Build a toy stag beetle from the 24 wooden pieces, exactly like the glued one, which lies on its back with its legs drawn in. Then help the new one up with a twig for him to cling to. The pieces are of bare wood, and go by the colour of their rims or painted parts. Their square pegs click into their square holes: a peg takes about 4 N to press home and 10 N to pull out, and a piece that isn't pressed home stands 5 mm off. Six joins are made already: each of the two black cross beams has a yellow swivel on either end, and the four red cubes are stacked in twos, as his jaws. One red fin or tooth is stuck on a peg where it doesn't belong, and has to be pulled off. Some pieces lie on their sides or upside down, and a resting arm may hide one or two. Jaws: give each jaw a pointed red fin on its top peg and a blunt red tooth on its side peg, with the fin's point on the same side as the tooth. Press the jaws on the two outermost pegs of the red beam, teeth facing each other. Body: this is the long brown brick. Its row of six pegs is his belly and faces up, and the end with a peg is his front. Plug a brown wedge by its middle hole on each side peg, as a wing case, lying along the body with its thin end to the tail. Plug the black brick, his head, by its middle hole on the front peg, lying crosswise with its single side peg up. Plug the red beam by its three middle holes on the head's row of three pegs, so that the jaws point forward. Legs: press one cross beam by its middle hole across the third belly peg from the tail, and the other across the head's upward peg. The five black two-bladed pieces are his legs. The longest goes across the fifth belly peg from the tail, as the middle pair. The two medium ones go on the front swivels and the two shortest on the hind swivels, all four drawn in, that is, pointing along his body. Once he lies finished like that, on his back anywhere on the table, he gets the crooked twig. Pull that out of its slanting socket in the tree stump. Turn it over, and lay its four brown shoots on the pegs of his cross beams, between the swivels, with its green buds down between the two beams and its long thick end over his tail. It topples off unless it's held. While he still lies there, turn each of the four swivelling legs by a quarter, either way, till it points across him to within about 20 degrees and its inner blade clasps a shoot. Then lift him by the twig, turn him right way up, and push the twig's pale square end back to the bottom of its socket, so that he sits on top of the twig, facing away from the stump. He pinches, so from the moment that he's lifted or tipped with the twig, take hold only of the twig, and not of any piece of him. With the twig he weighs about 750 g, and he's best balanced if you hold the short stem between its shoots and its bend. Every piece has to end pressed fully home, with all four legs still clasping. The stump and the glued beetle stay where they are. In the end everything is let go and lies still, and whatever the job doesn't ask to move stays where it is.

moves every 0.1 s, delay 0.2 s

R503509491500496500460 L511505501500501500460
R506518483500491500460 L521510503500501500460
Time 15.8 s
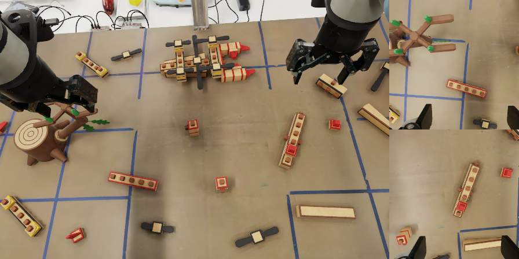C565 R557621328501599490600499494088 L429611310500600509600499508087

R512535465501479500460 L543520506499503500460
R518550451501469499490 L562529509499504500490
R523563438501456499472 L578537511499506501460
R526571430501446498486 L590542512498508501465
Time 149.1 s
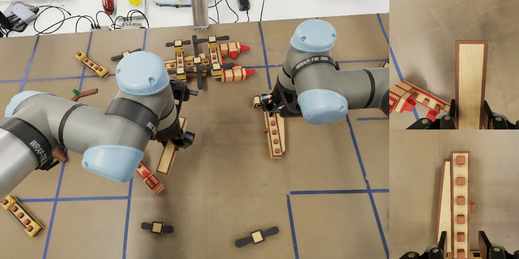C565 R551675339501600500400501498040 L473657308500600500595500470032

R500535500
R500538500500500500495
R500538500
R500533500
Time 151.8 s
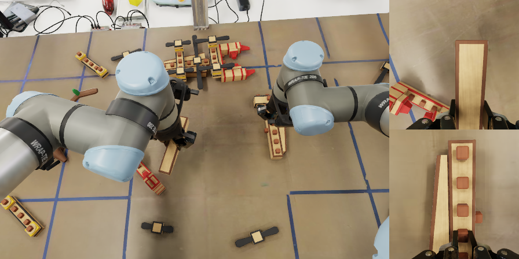C565 R550688339501600499400501498014 L477658309505600500596495472032

R455470473500502537490 L570521516493481450490
R444477465499502547490 L568519516492482452490
R438482462499502553490 L564517515491484455490
R440485463499502551490 L554514513492487464490
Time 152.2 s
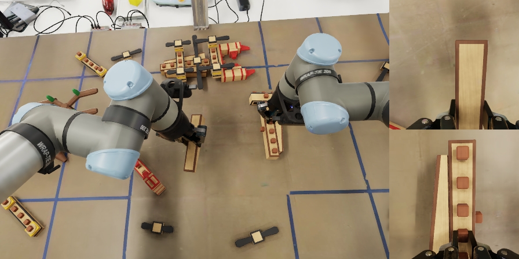C565 R543680334479598499402479499014 L493664312541591499590459487032

R444486466500502547490 L546512511493491471490
R453488472500502538490 L531508507495494481490
R460490476500502530490 L520505504497496488490
R473492484500501520490 L510502502498498494490
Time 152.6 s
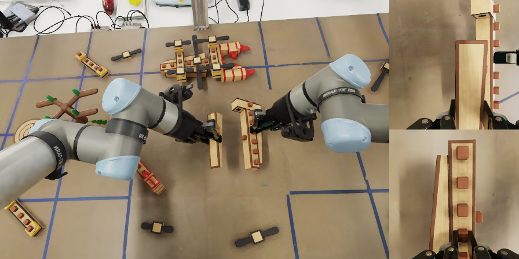C565 R528677325441581498419441501014 L505667315566575499575434499032

R483495490500501512490 L505501501499499497490
R491497495500500506490 L502500501
R496499498
hold
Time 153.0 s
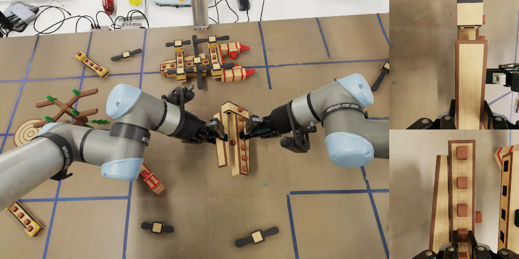C565 R522676321429571498429429502014 L508668316570572499572430501032

hold
hold
hold
hold
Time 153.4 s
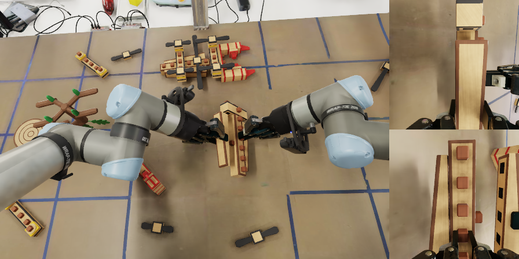C565 R522676321428570498430428502014 L508668316570572499572430501032

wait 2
L502503500
L505505500501500501490
L507508499
L509510499
L510511499501499501490
L510511499
L509509499
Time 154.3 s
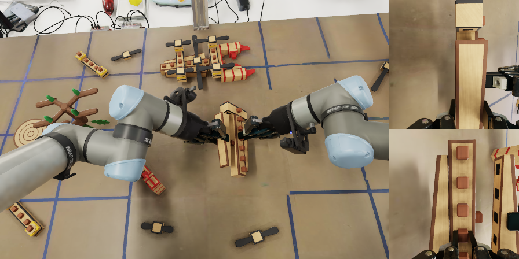C565 R522676321429570498430429502014 L510670316569572500572431501032

L507508499
L505506498
L504505498
L504504499
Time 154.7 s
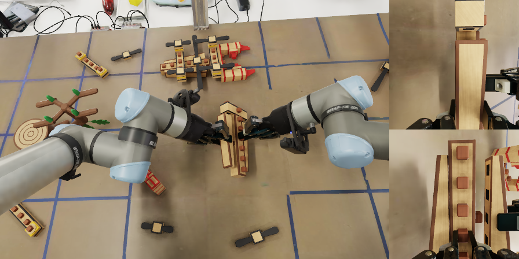C565 R522676321429570498430429502014 L511671316569573501573431501032

L503504499
L503504499
L503504499
L503503499
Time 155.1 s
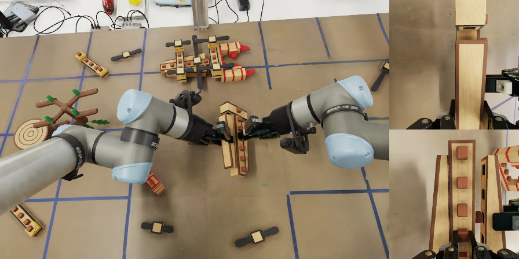C565 R522676321429570498430429502014 L512672316569573501573431501032

L502502499
L502502499
hold
hold
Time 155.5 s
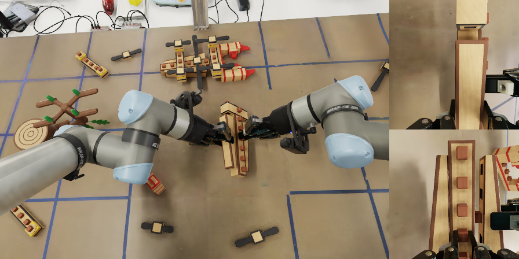C565 R522676321429570498430429502014 L513673316569573501573431501032

L501502499
L502502499
L503503500
L504504500
L504505500500500499490
L504505500
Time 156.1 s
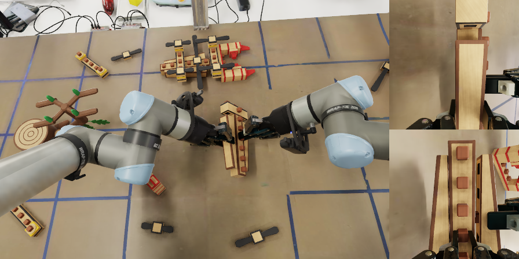C565 R522676321429570498430429502014 L513674316569573501573431501032

L503504500
L502503500
L501502500
hold
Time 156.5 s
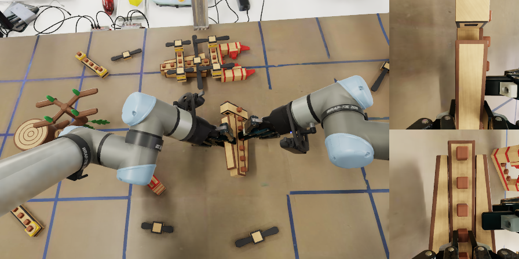C565 R522676321429570498430429502014 L514675316569572501572431501032

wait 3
L499500500500500497490
L499499500501500495490
L499499500501500493490
L498498500501500491490
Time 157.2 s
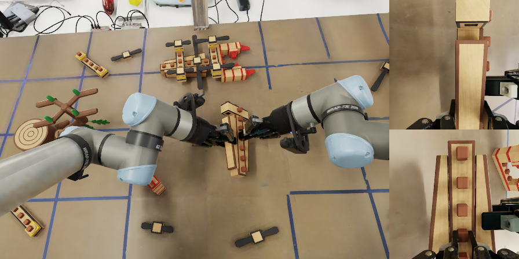C565 R522676321429570498430429501014 L514675316570571501571430501032

L499498500501500493490
L499498500501500495490
L499498500501500497490
hold
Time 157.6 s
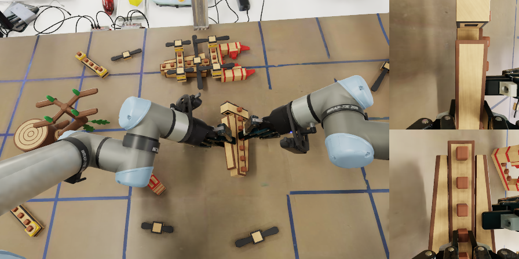C565 R522675321429570498430429501014 L514675316574567502567426500032

hold
L501500500
L502501500500500499490
L503502500
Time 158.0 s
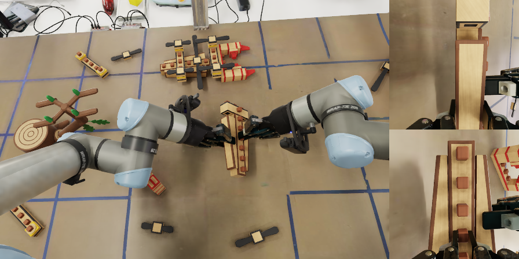C565 R521675321428570498430428501014 L514675316575566502566425500032

L504503500500500498490
L504503500
L503502499
L502502499
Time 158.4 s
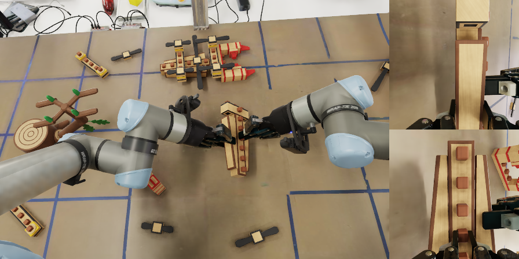C565 R522676321429570498430429502014 L514675316576565502565424500032

R498499499 L502501499
R498499499
R498499499
R498499499
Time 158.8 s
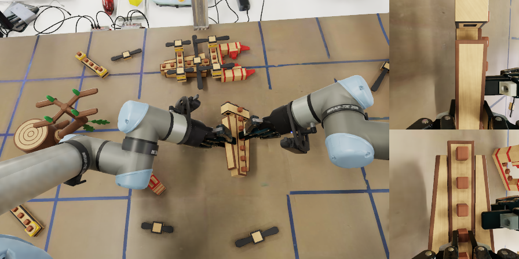C565 R522676321429570498430429502014 L515675316577564502564423500032

R498499499
R498499499 L500500500499500500514
R498499499 L498499500499500500509
R498499499 L498499500499500500509
R498499499 L498499500500500500509
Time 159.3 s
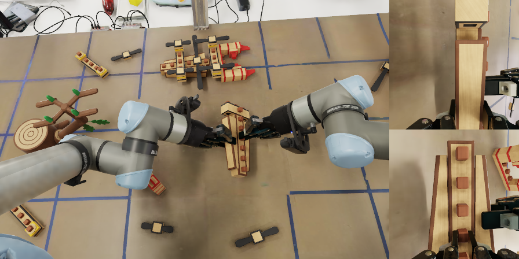C565 R522676321429570498430429502014 L515675316577564502564423500032

L493495500500500501505
L489490499
L478484498502507500500
L469479498505514499500
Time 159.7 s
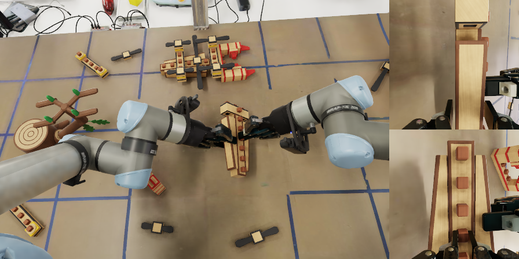C565 R522675321429570498430429502014 L514675316577564502564423500041

L462484496510528497500
L459490495515541495500
L459497494518550492500
L461502492519557489500
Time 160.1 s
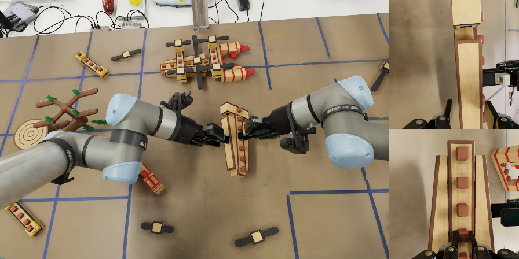C565 R522675321429570498430429502014 L507671315577563494562423487041

L462505491520561486500
L462508490520565484500
L462509490519569481500
L461509489519572478500
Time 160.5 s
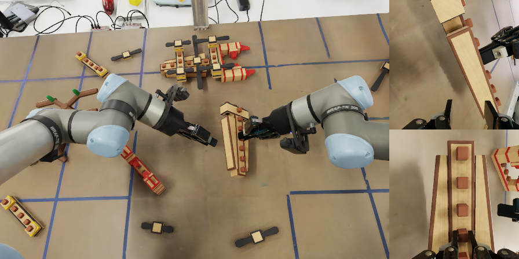C565 R522675321429570498430429502014 L499672314574561472546424454041

L461509489517574475500
L461509489515575473500
L462508489513575471500
L462508490510574470500
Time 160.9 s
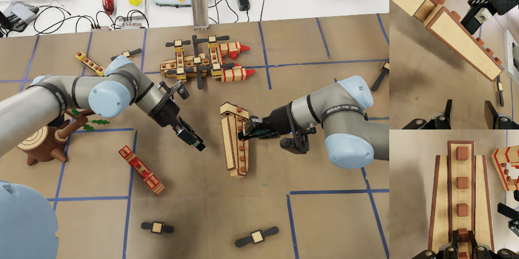C565 R522675321429570498430429502014 L491675313561558446506429430041

L463508491507572470500
L465508492504568470500
L466508493500565471500
L466508494498564472500
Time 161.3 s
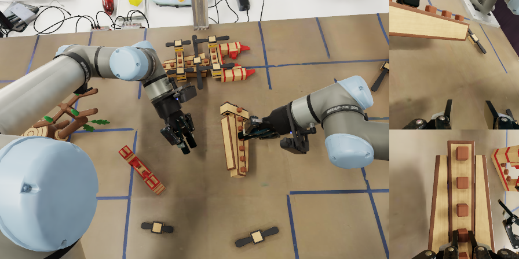C565 R522675321429570498430429502014 L483677311533552421448441439041

L466508495495563472500
L465509495493563473500
L464509496490562474500
L463510496488562474500
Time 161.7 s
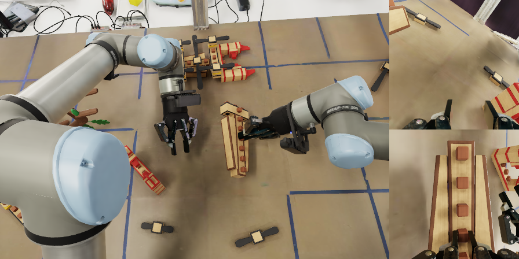C565 R522675321429570498430429502014 L475680309500547412412458477041

L462510497485561476500
L461511498483560477500
L463511498483554481500
L464510498483549484500
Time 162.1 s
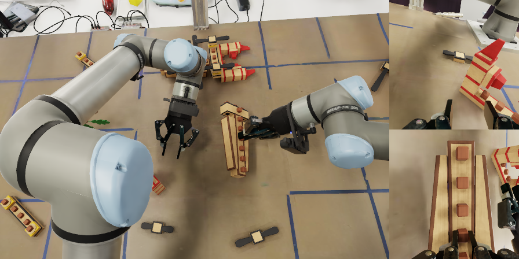C565 R522675321429570498430429502014 L466682308465543417406478528041

L469509499486539488500
L474507499488531491500
L482503500492521494500
L489500500495513497500
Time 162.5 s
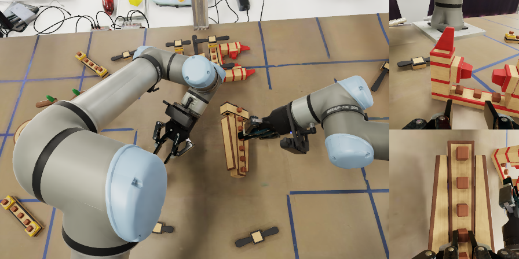C565 R522675321429570498430429502014 L457686307441539429422496563041

L494499500498508499500
L497498501499504500500
L498497501
L499497501
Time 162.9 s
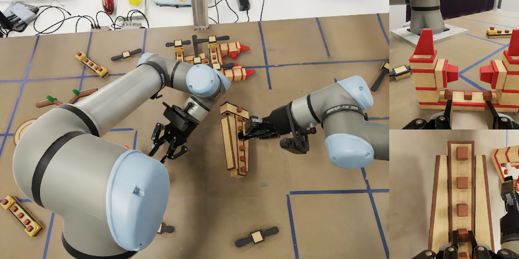C565 R522675321429570498430429502014 L455687307435538434429501570041

L499497501
L500497500
hold
hold
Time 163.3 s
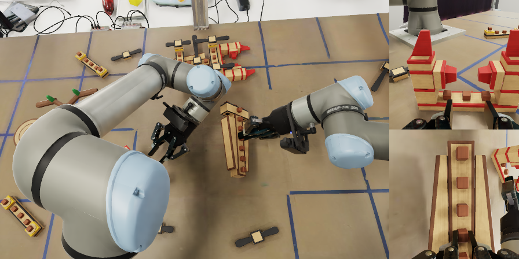C565 R522675321429570498430429502014 L455686307434537435430501571041

hold
hold
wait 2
L496503497500500500480
L491505493500500500480
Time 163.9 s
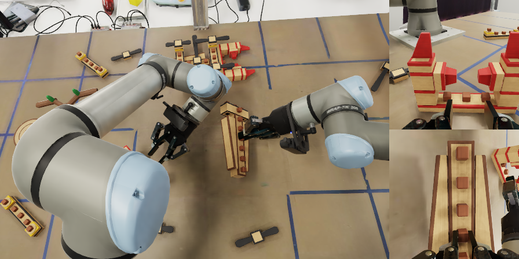C565 R522675321429570498430429502014 L455686307434537435430500571041

L483510485500500499480
L476513479
L474514476500500499495
L474515476
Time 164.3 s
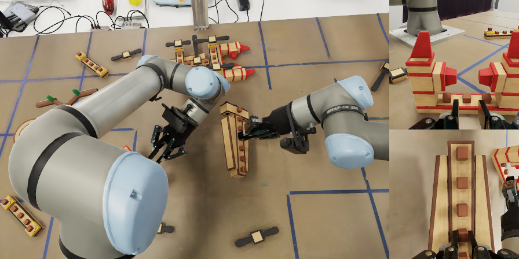C565 R522675321429570498430429502014 L452687305434538435430500571021

L478512479
L482510483
L487507488
L492505493
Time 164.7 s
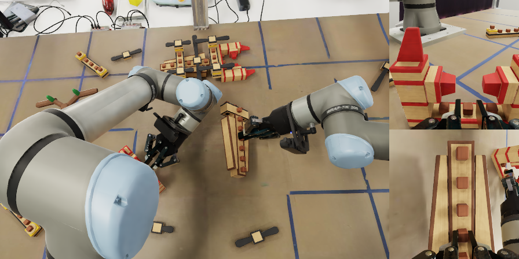C565 R522675321429570498430429502014 L447690300434538435430501571021

L495503496
L497502498
L498501499
hold
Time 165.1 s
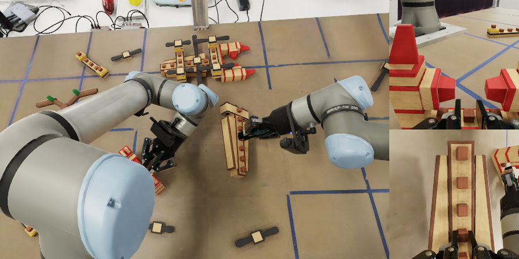C565 R522675321429570498430429502014 L445691298434538435430501571021

hold
L499500499499501500479
L499500500499501500479
L500500500500500500479
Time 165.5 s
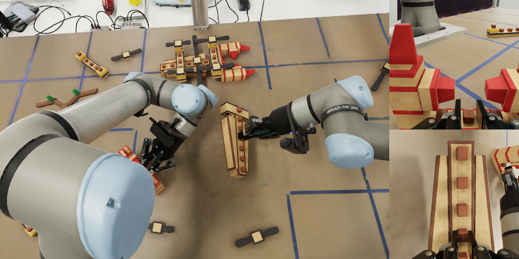C565 R522675321429570498430429502014 L445692298434538435430501571021

hold
L501500500500500501486
L501500500500500501486
L500500500500500501486
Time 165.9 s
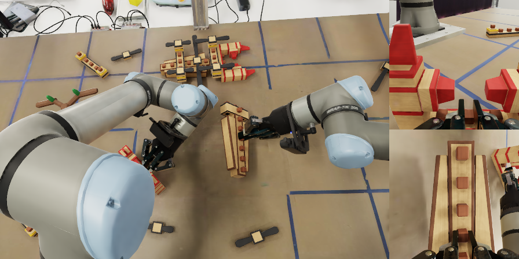C565 R522675321429570498430429502014 L445691298434538435430501571013

hold
hold
hold
hold
hold
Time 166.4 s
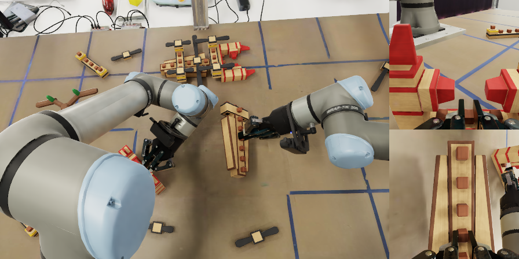C565 R522675321429570498430429502014 L445691298434537435430500572013

hold
L500491500
L500482500
L509469503500501489490
L517457506499501479490
L531459511500504463490
L542465515500507450490
R500499489504496497490 L547474520502511441490
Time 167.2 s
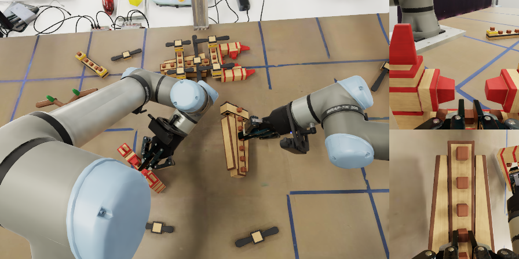C565 R522675321429570498430429502014 L447685298437543435431508572013

R500497478507492494490 L550482523504515436490
R498495460514482486490 L543492530508520435490
R497494445520473480490 L536501537512523434490
R489493439523463474490 L525510542517526436490
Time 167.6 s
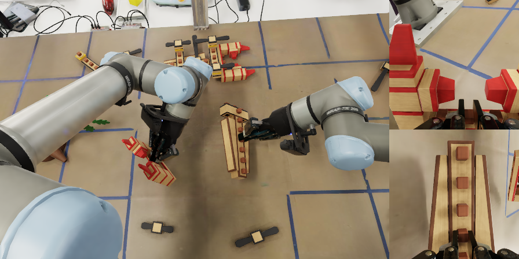C565 R521675318431572498428431496014 L458679303460570440449537577013

R482494437525457471490 L516516545521528438490
R471500457524451469490 L506521547526529441490
R462507477522448468490 L499524548529530444490
R459516503519446469490 L494525546530528451490
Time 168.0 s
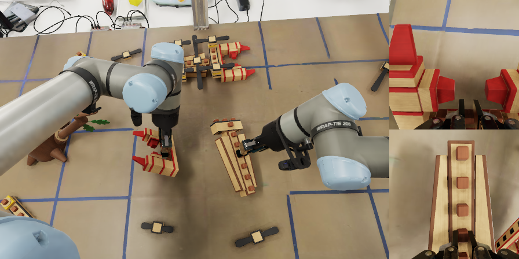C565 R518674303449586494422452461014 L464683313493590456489543590013

R459523523515445469490 L490525543530526457490
R463528534511449472490 L490522537526520467490
R467530539507453475490 L490518532522516475490
R473528537504462480490 L493512522516510484490
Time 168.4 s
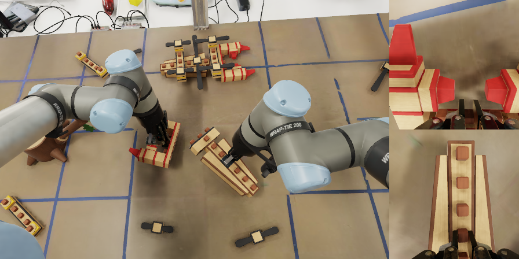C565 R509678304477597492439479424014 L463690324524594476523518596013

R477525534502470484490 L495507514510506490490
R484518524501480490490 L497505507505503495490
R490511515500488494490 L498502503503502497490
R495506508500494497490
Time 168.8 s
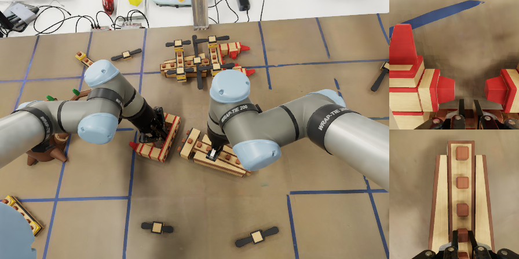C565 R502684313496599491463490408014 L461693329535593486533502595013

R498503504500497498490
R499502502
hold
hold
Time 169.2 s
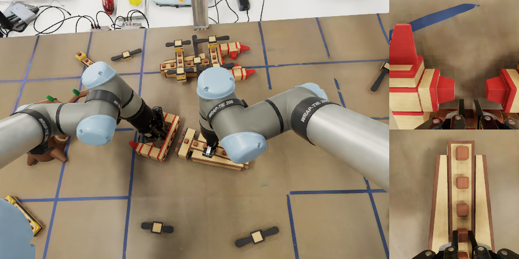C565 R501686315499600491467491406014 L461693329536592487534501594013

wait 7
L504500499
L508501498
L511501497
L513501496
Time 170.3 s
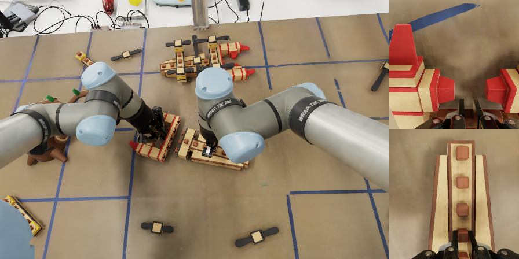C565 R501686315499600491468491406014 L461693329536592486533501594013

L514502496500499500490
L514502495
L512502495
L509502496
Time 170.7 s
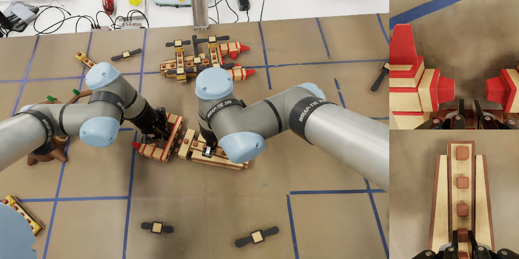C565 R501686315499600491468491406014 L464693328536593487533501594013

L507502496
L506502497
L505501498
L504501498
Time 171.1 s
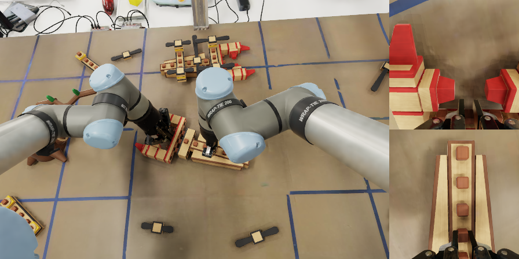C565 R501686315499600491468491406014 L466693327536593487533501595013

L504501498
L504501498
L503501498
L503502498
